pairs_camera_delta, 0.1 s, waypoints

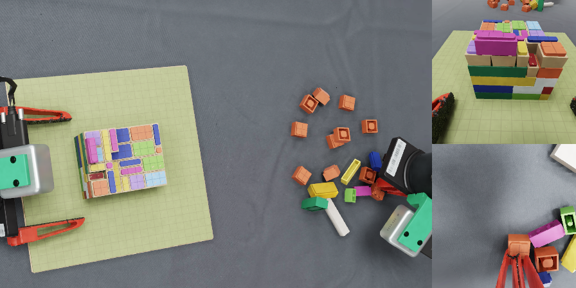R 206 47 840, -42 15 90, -81 -51 -29, 0. L -153 26 692, 72 -6 69, 15 99 -6, 98. Camera 704, 39 -11 -91

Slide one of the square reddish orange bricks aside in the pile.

R: position x=+1 y=+7 z=-2 rotation rx=-0.2 ry=+0.5 rz=+0.3 | L: position x=-4 y=+3 z=+5 rotation rx=-0.4 ry=-1.0 rz=-0.1
